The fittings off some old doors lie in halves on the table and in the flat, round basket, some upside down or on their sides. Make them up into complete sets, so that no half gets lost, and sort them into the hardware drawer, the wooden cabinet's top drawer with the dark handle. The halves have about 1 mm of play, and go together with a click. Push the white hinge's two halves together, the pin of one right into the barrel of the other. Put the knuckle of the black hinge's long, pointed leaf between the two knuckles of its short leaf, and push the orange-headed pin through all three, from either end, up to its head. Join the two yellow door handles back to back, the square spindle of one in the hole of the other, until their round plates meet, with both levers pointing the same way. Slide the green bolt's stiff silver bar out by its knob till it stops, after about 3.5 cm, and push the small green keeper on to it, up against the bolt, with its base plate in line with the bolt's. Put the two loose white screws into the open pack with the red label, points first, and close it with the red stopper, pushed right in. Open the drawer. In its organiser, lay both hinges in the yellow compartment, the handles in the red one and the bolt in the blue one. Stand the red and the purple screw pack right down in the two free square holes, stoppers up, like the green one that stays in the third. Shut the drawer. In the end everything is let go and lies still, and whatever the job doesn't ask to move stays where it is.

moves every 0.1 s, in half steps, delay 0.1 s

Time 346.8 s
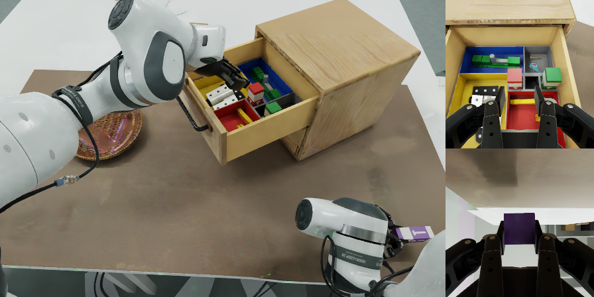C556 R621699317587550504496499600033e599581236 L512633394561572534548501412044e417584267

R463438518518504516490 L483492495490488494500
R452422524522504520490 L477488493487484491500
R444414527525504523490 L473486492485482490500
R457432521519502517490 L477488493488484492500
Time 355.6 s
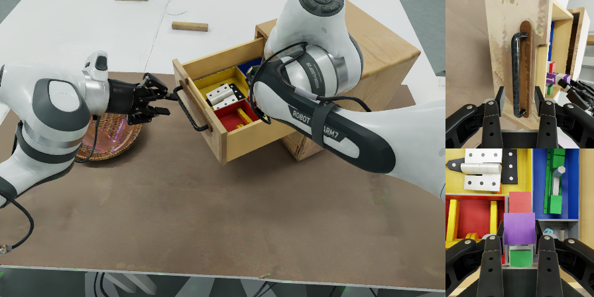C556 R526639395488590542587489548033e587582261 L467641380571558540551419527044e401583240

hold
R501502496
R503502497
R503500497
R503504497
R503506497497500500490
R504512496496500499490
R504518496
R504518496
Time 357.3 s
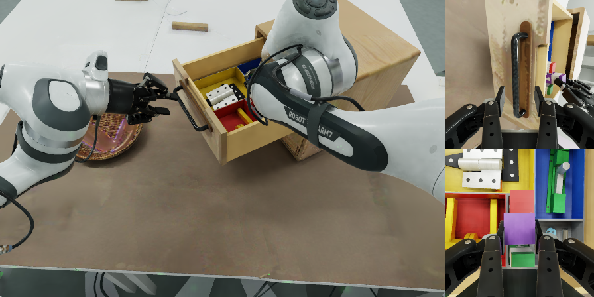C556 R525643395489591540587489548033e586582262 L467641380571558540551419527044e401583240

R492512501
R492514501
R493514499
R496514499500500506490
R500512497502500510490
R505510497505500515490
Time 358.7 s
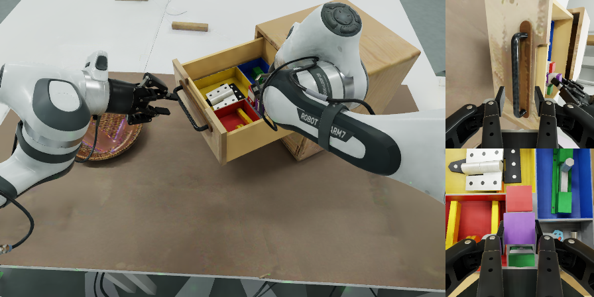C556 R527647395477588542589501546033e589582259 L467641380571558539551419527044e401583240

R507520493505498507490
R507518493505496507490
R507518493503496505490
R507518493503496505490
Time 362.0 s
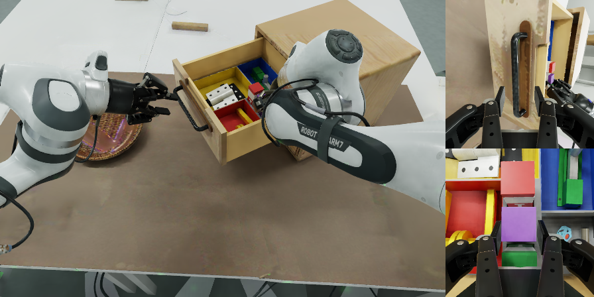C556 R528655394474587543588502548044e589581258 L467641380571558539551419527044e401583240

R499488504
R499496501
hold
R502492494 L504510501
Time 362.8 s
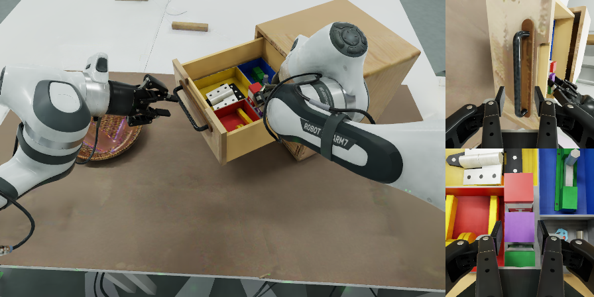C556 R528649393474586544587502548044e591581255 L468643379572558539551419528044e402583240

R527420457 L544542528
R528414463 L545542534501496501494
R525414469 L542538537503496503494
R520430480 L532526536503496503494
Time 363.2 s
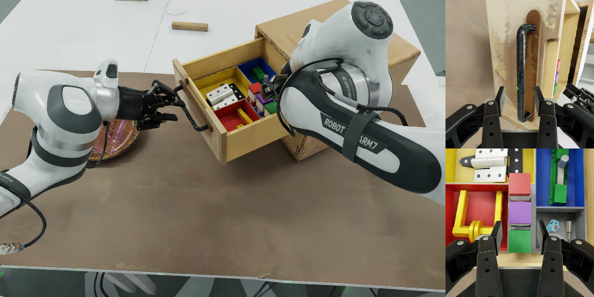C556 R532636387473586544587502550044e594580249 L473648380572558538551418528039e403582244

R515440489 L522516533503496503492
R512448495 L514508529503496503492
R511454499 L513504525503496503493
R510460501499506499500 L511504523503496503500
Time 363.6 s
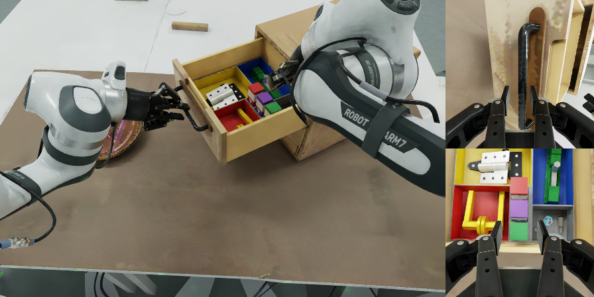C556 R534626385473586544587502550044e596580246 L474650382572558537551419528030e404582246

R507468501499506499500 L511504521503496503500
R504474501497506500500 L511506521503496503495
R504480501 L511506518503496503495
R504482501 L508504512501498501495
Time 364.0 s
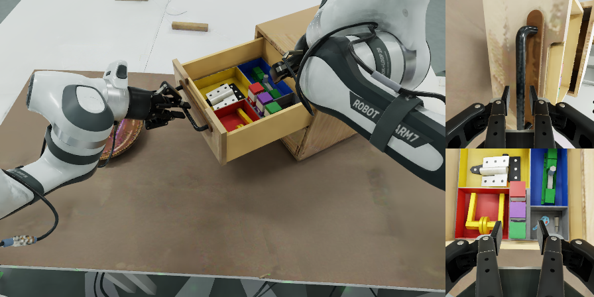C556 R535621385473586544587502550044e596580246 L475650383571558539551419528026e404582247

R504484501 L503502508
R504484501
R504486501
R503490503 L497498497501500499475
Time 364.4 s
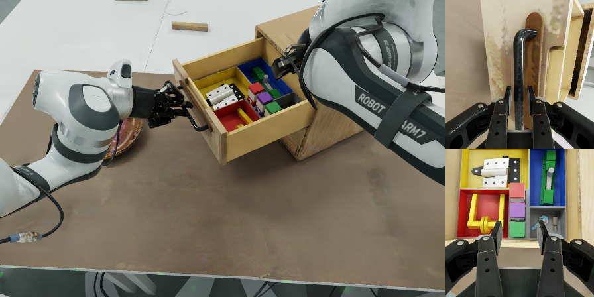C556 R535618385473586544587502549044e596580246 L476651385571559539551419528025e405582249

R503496503 L497498497501500499475
L496500496500500500475
L497496497500500500487
L497496497500500500487
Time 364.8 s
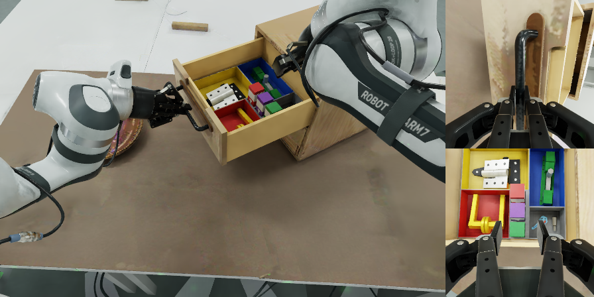C556 R535617385473586544587502549044e596580246 L476651385571558540551419528013e405582249

L497496497500500500487
L497496497
L497496497
R499502504 L497496497
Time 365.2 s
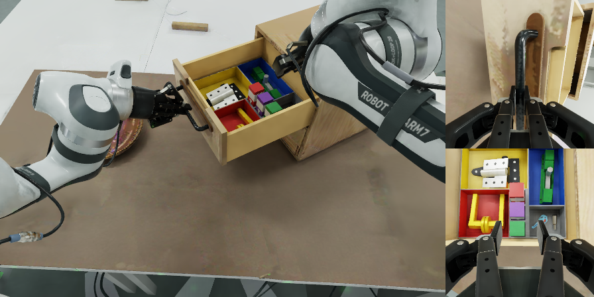C556 R536618385474586543588502548044e596580246 L476651385571558540551419528013e405582249

R497502503 L497496497
R497502503 L497496497
R497502503 L497496497
L497496497
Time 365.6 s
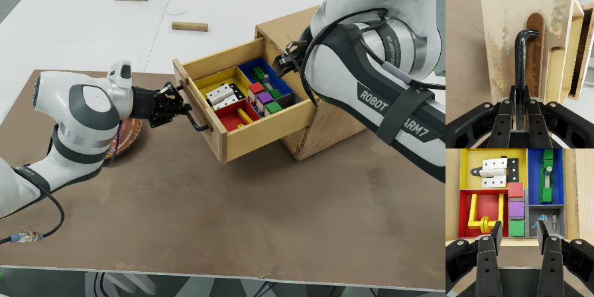C556 R536618385474586543588502547044e596580246 L476651385571558540551419528013e405582249

L497496497
L497496497
L497496497
L497496497
L497496497
L497496497
L497496497
L497496497
L500496497
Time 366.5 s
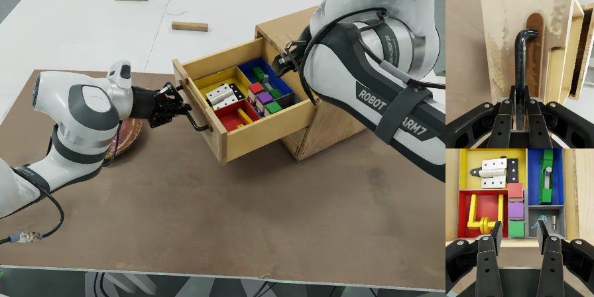C556 R536618385474586543588502547044e596580247 L476651385571558540551419528013e405582249

L500496497
L501496499
L501496499
L503496500
L503496500
L519496509
L535496518
L562496533
L588496546
L600496553
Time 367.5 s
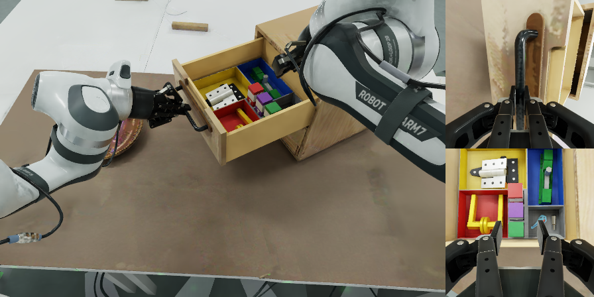C556 R535618385474586543588502547044e596580247 L477651385570559540552419528013e406582251

L617496564
L626496569
L622496565
L623496566
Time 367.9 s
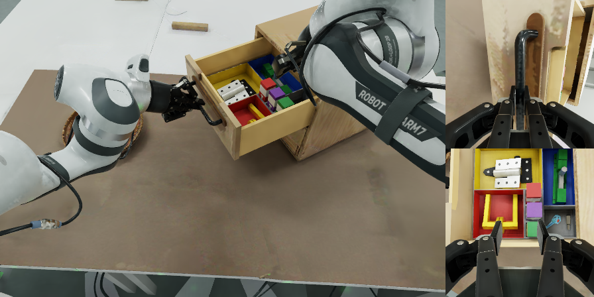C556 R535618385474586543588502547044e596580247 L488651391570560540552420528013e410582258

L625496568
L616496562
L620496564
L623496566
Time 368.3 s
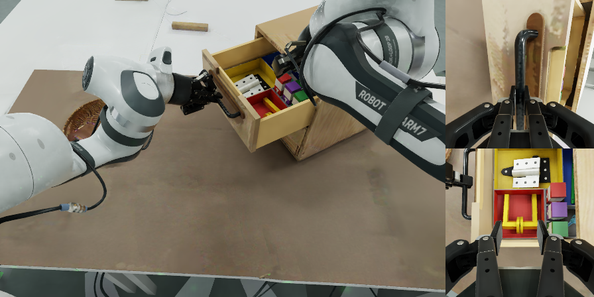C556 R535618385474586543588502547044e596580247 L499651397570560539552420528013e416583266

L617496564
L622496565
L625496568
L617496564
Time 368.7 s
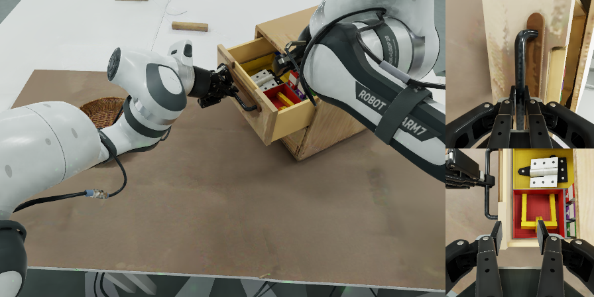C556 R535618385474586543588502547044e596580247 L510651404570560539553420529013e421586275

L622496565
L625496568
L617496564502498494490
L616496562502498494490
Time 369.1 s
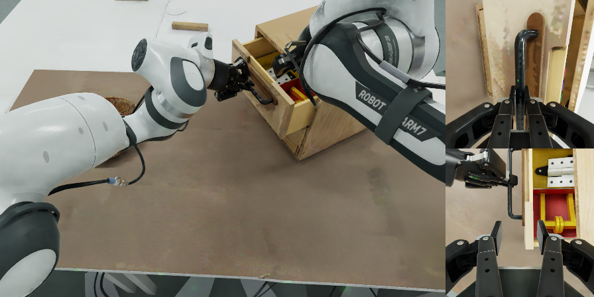C556 R535618385474586543588502547044e596580247 L521651410569561538553421529013e427590282

L613496560502498494490
L601496555502498494490
L592496550504498493490
L580496542504498493490
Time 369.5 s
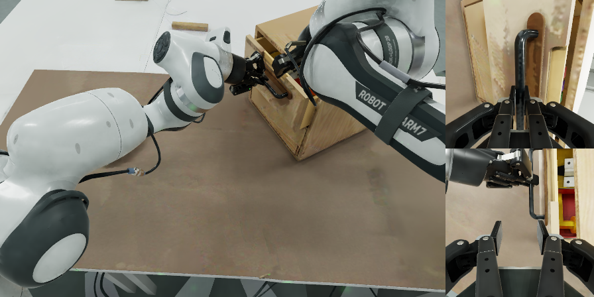C556 R535618385474586543588502547044e596580247 L531651415569561538554421529013e432595288

L572496537504498493490
L559496530504498493490
L550496525502498494490
L542496522504498496490
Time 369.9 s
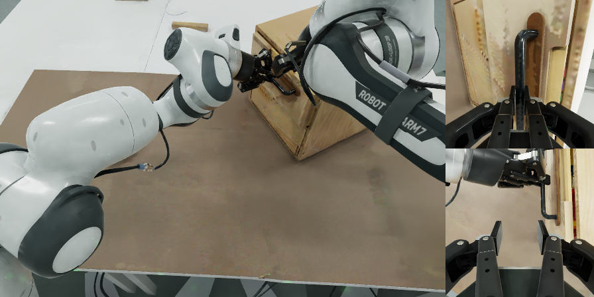C556 R535618385474586543588502547044e596580247 L535651417570560538553420529013e435597291

L537496519504498496490
L535496518504498496521
L534496516504498496521
L532496515504498496521
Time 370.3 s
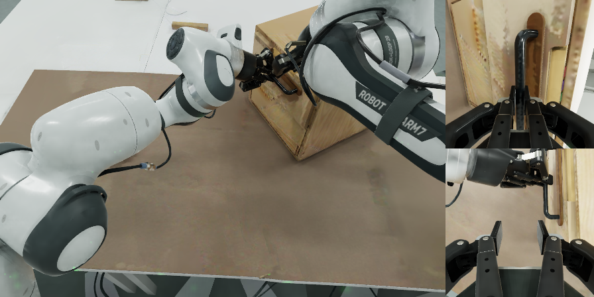C556 R535618385474586543588502547044e596580247 L537650418570560539553420528021e436598292

L525502511501500496513
L513514506
L506514502
L500514497
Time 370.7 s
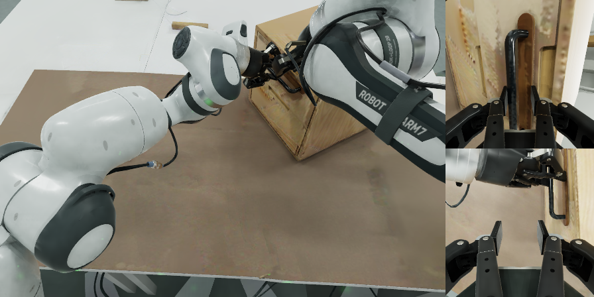C556 R535618385474586543588502547044e596580247 L540649420571558540551419527034e437600294

L496514496
L496514496
L496514496
L496514496
L496514496
L487508491
L479500487
L460484475
L441468464
L421452454
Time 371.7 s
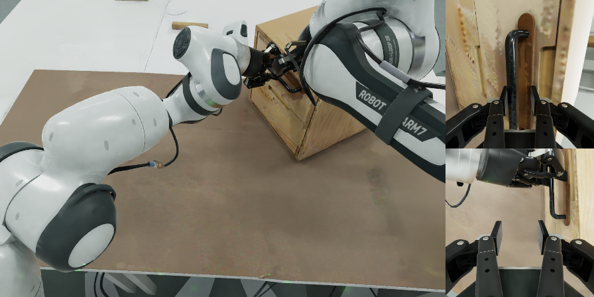C556 R536618385474586543588502547044e596580247 L540649420571558540551418528034e437600294

L404438442
L500500500500500500500
L500500500
L504504501
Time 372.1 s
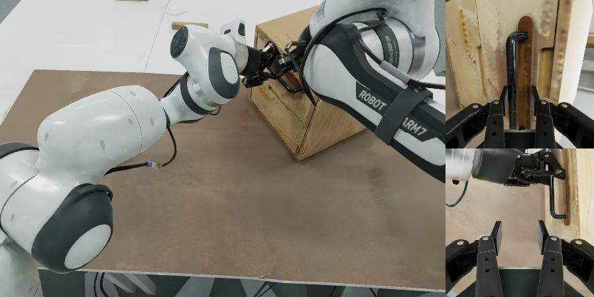C556 R536618385474586543588502547044e596580247 L539648420571558541551418528034e437599293

L504504501
L504504501
L504504501
L504504501
L504504501
L504504501
L501504499
L496506496
L485508490
L475508483
L451510470
L431510460
L428510458
L418514448
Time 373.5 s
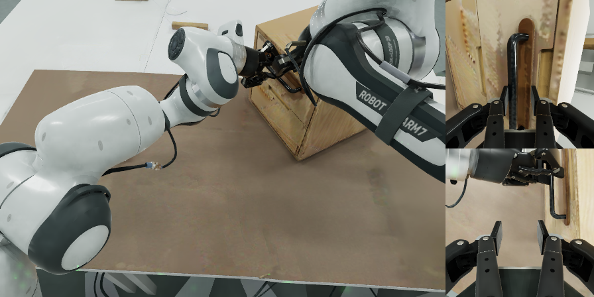C556 R536618385474586543588502548044e596580247 L536646420572555542548417528034e435598292

L417524443499504507500
L419538441498504509500
L426546442496504510500
L433548446495504509500
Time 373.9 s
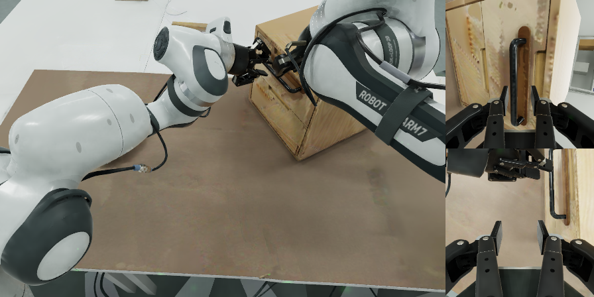C556 R536618385474586543588502548044e596580247 L530643417572554543547416527034e431594288

L439548448496506507500
L442548451496506507500
L443548452496506507500
L445546454496506507500
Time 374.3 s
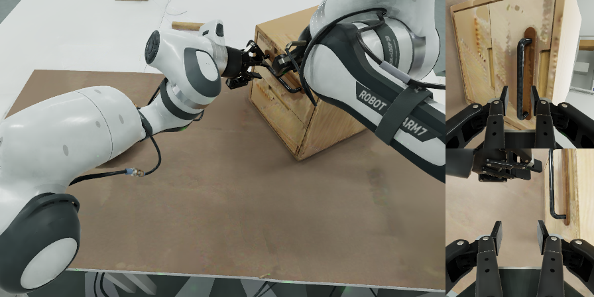C556 R536618385474586543588502548044e596580247 L526643415572554543547416527034e429592285

L446546455496506507500
L451546456496506507500
L456546459495506509500
L461544460495506509500
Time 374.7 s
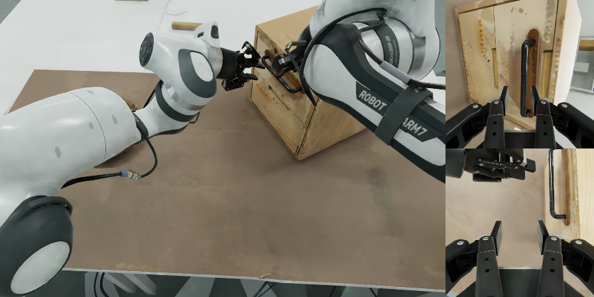C556 R536618385474586543588502548044e596580247 L524643414572554543547416527034e428591284

L464544463496506507500
L465546464496506507500
L465546464496506507500
L468546467495504509500
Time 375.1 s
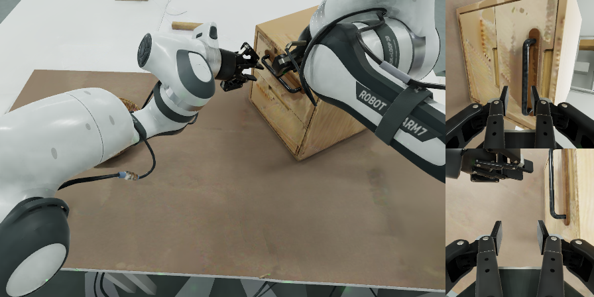C556 R536618385474586543588502548044e596580247 L523644413572554543548416526034e427590282

L476544470493504507500
L484540475493504505500
L492532485495502503500
L497520495
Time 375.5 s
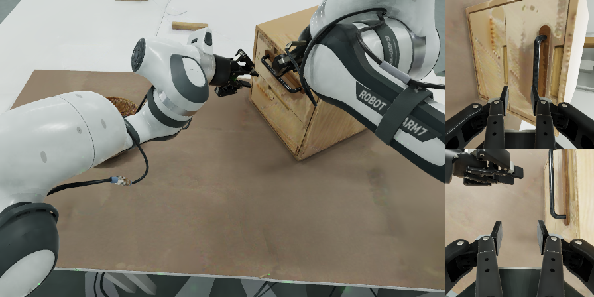C556 R536618385474586543588502548044e596580247 L519648409571557541550418527034e425589280

L503508500
L504500504
L503496505
L503496505
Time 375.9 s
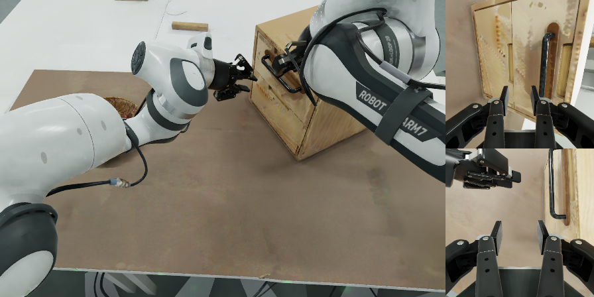C556 R536618385474586543588502548044e596580247 L519649408571558541551418528034e425589280

L503496505
L503496505
L503496505
L503496505
L503498505
L503500505
L502502504
L502504504
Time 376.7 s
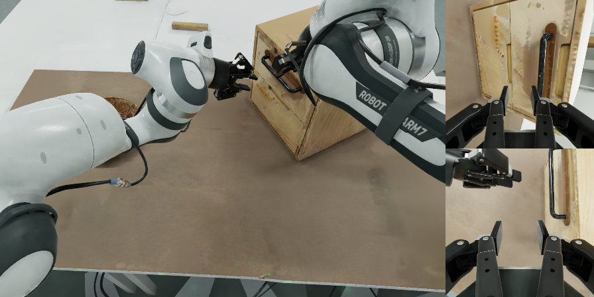C556 R536618385474586543588502548044e596580247 L519649409571557541550418528034e425589280

L502504504
L502504504
L502504504
L502502504
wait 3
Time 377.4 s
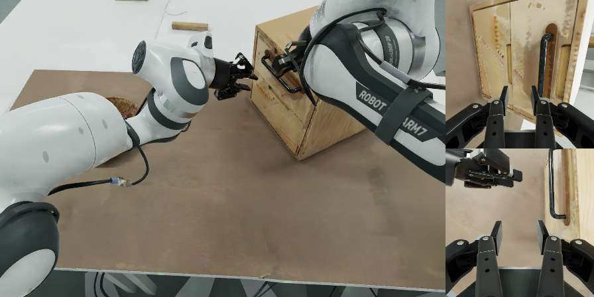C556 R536618385474586543588502548044e596580247 L520649409571557541550418528034e425589281

hold
hold
hold
hold
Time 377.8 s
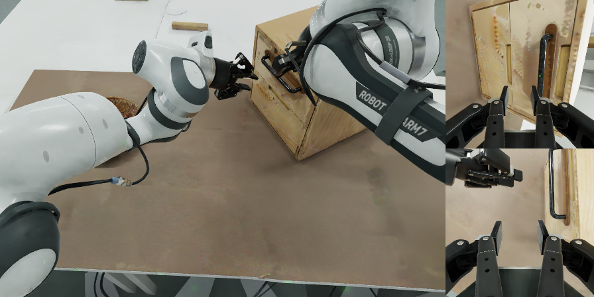C556 R536618385474586543588502548044e596580247 L520649409571557541550418528034e425589281

done
